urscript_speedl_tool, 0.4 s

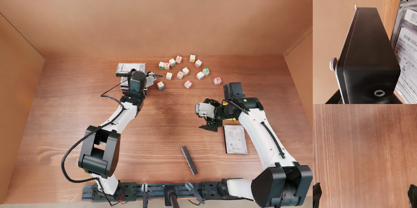R 207 728 238, -50 86 13, 10 -9 99, 91. L -116 709 464, -21 40 89, -2 91 -41, 26. Camera 881, 0 92 38, 100 0 0

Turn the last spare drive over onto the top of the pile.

speedl(in_tool([0.000, 0.000, 0.000, 0.00, 0.00, 0.00]), a=5) # right
rq_move(0) # right
speedl(in_tool([-0.001, 0.000, -0.001, 0.00, 0.00, 0.00]), a=5) # left
rq_move(255) # left
